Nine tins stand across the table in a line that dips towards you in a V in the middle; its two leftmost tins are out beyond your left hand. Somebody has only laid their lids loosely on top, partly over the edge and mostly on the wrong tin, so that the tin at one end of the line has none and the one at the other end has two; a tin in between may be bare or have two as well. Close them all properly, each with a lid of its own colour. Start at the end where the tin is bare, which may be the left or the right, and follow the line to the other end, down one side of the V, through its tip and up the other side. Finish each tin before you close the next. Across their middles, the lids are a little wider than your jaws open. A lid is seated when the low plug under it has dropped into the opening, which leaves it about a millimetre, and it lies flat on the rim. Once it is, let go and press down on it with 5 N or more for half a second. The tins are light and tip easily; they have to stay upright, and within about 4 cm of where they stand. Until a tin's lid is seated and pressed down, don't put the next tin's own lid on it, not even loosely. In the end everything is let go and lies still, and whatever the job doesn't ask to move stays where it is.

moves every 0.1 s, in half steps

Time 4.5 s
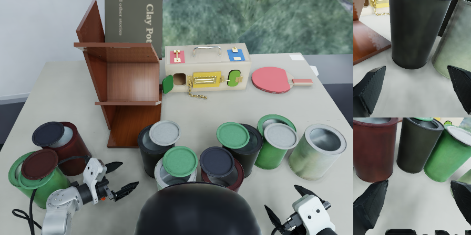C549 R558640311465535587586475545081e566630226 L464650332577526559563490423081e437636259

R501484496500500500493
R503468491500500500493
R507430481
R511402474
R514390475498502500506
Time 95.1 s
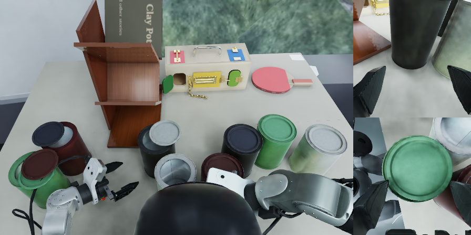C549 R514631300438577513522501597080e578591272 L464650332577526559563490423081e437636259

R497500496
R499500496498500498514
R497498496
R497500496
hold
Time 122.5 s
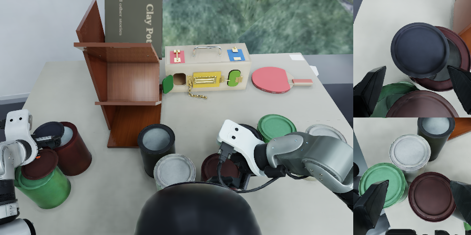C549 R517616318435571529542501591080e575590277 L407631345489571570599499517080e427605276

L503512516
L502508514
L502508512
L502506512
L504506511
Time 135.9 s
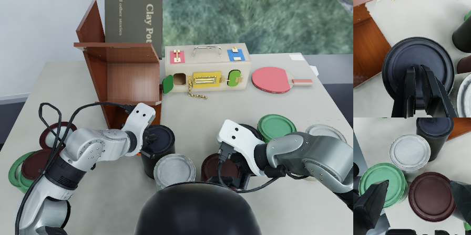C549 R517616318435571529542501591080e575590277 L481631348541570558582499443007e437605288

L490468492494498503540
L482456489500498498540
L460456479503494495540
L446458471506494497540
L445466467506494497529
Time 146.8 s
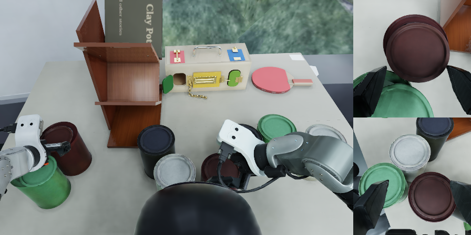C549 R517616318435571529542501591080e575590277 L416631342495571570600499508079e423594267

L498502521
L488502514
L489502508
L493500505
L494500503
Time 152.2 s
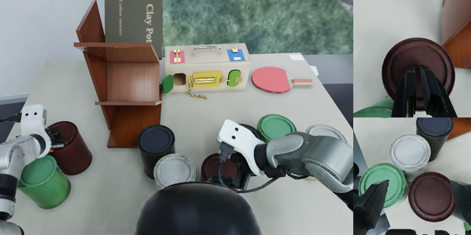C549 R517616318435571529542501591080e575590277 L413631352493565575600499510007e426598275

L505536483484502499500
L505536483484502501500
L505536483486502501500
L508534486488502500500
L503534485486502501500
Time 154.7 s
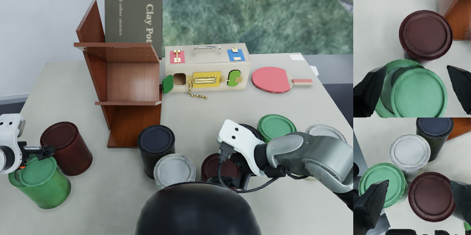C549 R517616318435571529542501591080e575590277 L409625333503576565600499497080e423589264

L500496431500528500500
L502498441500526500500
L503500451500524500500
L503500461502520498500
L498504468502514500500
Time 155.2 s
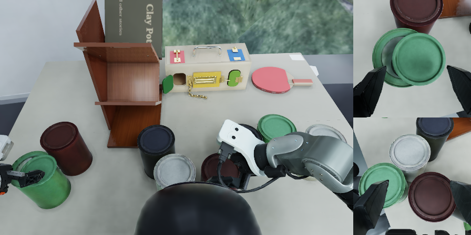C549 R517616318435571529542501591080e575590277 L408626320513578561598498481080e424582253

L498504476502512500500
L496506480502508500500
L495504485502506502500
L495502485502506502500
L497506492
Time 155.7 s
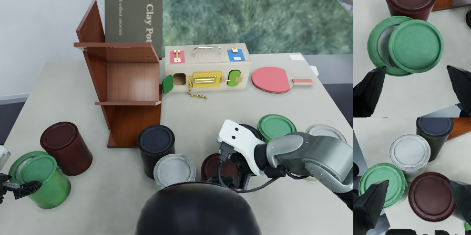C549 R517616318435571529542501591080e575590277 L408628315517578560597498476080e425580250

L496510499
L496508503
L497506505
L497504505
L497502505
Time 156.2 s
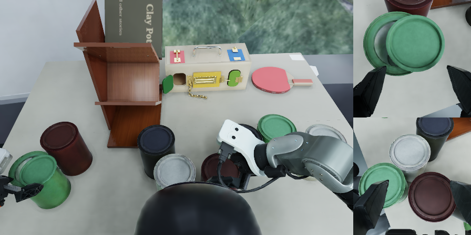C549 R517616318435571529542501591080e575590277 L408630315518578560597497474080e424581250

L497500505
L497498505
L496498503
L496498503
L496498503
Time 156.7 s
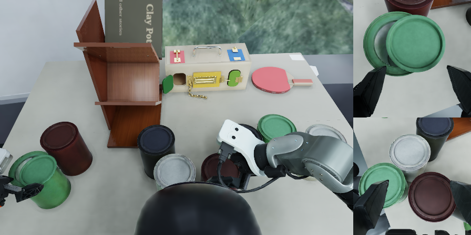C549 R517616318435571529542501591080e575590277 L408630315518578560597497474080e424581251

L496498503
L496498503
hold
hold
hold
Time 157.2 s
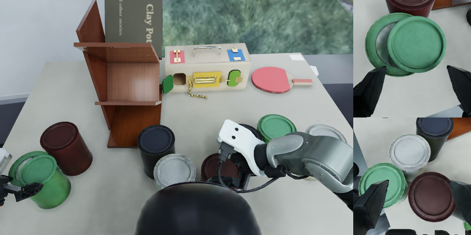C549 R517616318435571529542501591080e575590277 L408630315518578560597498474080e424581251

hold
L501506504
L503510506
L504514509
L504516509
L504514511
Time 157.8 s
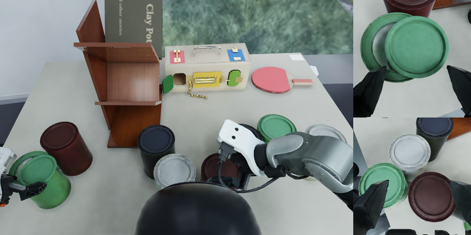C549 R517616318435571529542501591080e575590277 L409632317518577561597498474080e424582252

L502510512
L502506510
L501504508
L501504506
L501502506
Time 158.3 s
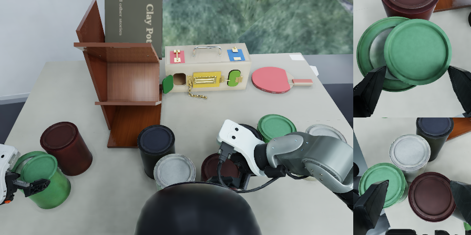C549 R517616318435571529542501591080e575590277 L409633319518577561597497475080e423584253

L501502504
L501500504
L501500504498500502494
L501500506498500502494
L501496504498500502495
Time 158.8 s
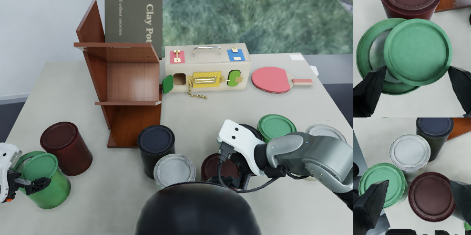C549 R517616318435571529542501591080e575590277 L410633320518577561597497475079e423584254

L500494502500500502506
L500484500
L500476502
L500468502
L500468500
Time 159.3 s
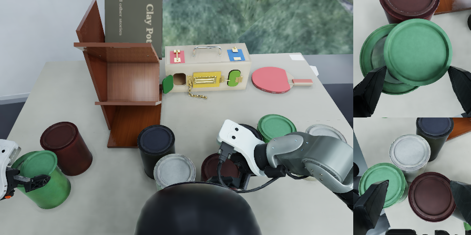C549 R517616318435571529542501591080e575590277 L410631321518577561597497475079e423584254

L498476498
L498484498
L498492498
L498492500
L498492500
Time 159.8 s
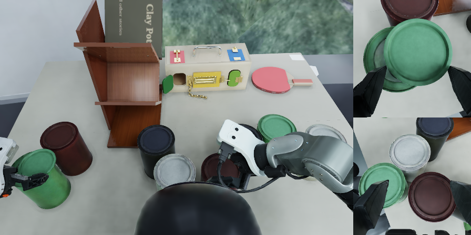C549 R517616318435571529542501591080e575590277 L410629321517578561597497476079e423584254

L498494500
L498496500
hold
hold
hold
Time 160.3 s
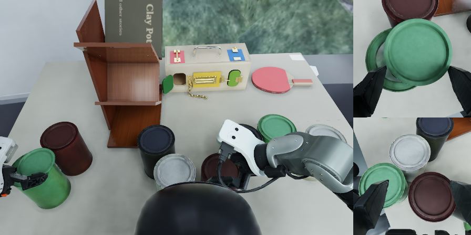C549 R517616318435571529542501591080e575590277 L410628321517578561597498475079e423583254

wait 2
L491496494
L479494487
L470496481
L466504478
L470506479
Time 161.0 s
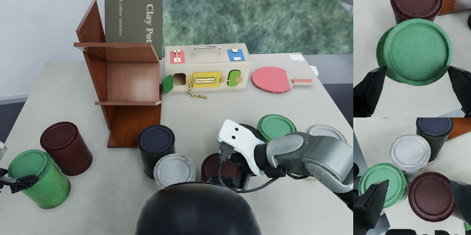C549 R517616318435571529542501591080e575590277 L405627318517577562597499475079e423583253

L474506482
L483506487
L486510490
L486514492496500499500
L491516494
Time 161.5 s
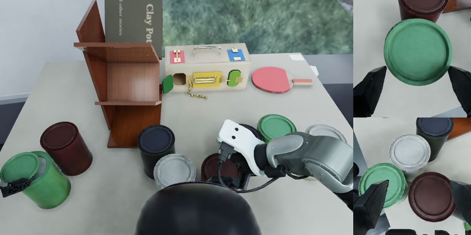C549 R517616318435571529542501591080e575590277 L402627317517577562597498475079e423583253

L495518497
L500520498
L500520500
L500518500
L500514500
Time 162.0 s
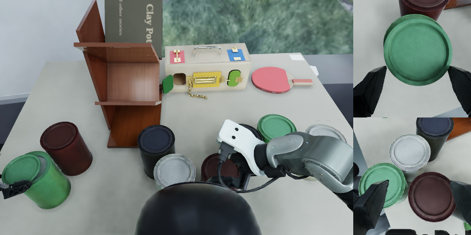C549 R517616318435571529542501591080e575590277 L402629317518578561597499474079e423584254

L500510498
L500508498
L502508498
L502508498
L502506498
L502504500
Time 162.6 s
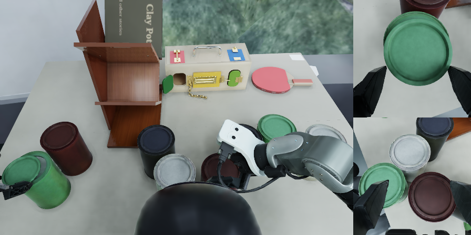C549 R517616318435571529542501591080e575590277 L401630316517578560597498475079e423585255

hold
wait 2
L501504508
L502506514
L502504520
L500498520
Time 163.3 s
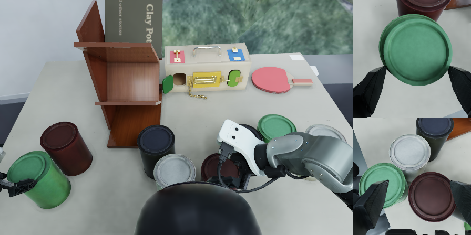C549 R517616318435571529542501591080e575590277 L403632318519577560597496474079e423586256

L498498513
L497498509
L497500507
L497498507
hold
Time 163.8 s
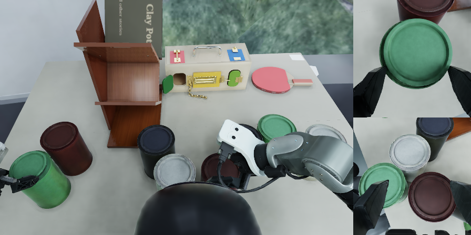C549 R517616318435571529542501591080e575590277 L403632321519577560597497474079e422587257

L498498500500500502514
hold
hold
hold
hold
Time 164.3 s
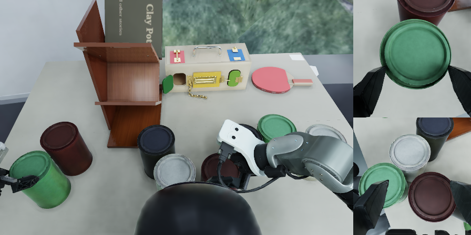C549 R517616318435571529542501591080e575590277 L403632321518577560597497474080e422587257

hold
L497498496
L497498494
L499490496
L500482498
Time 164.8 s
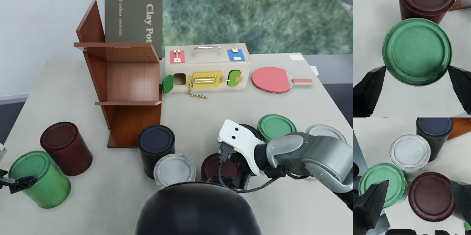C549 R517616318435571529542501591080e575590277 L402631320517578561597498475080e422587257

L500486498
L498492498
L498496498
hold
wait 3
L501496504500500500460
